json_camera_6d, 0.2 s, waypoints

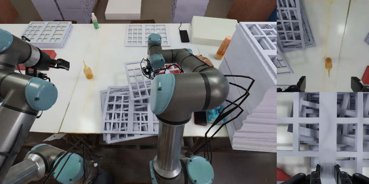R 95 -116 1060, 2 56 83, -98 17 -10, 29. L -363 -108 672, 1 7 100, -100 0 1, 88. Camera 933, -1 -56 -83
{"right": {"position": [0.095, -0.116, 1.060], "rotation": [0.192, 0.810, -0.554, -0.981, 0.168, -0.095], "gripper": 0.029}, "left": {"position": [-0.363, -0.108, 0.672], "rotation": [-0.003, 0.997, -0.071, -1.000, -0.002, 0.013], "gripper": 0.088}}

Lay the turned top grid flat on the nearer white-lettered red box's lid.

{"right": {"position": [0.147, -0.197, 1.115], "rotation": [0.064, 0.825, -0.562, -0.998, 0.062, -0.023], "gripper": 0.000}, "left": {"position": [-0.363, -0.108, 0.672], "rotation": [-0.003, 0.997, -0.071, -1.000, -0.002, 0.013], "gripper": 0.088}}
